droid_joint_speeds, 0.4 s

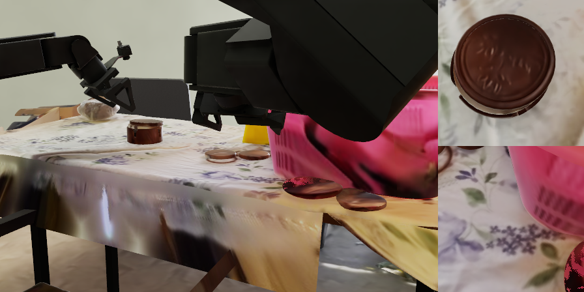R joints -16 45 56 -118 -40 -49 37, 390 -204 113, 75 13 -65, 17 -98 0, 100. L joints 30 -24 -21 75 32 -11 -58, 568 225 101, 58 -25 -78, -40 -92 0, 100. Camera -320 -555 250, 85 49 -21, 50 -87 0

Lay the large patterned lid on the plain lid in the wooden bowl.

[0.00, 0.00, 0.00, 0.00, 0.00, 0.00, 0.00, 0.00, 0.00, 0.00, 0.00, 0.00, 0.00, 0.00, 0.00, 0.00]
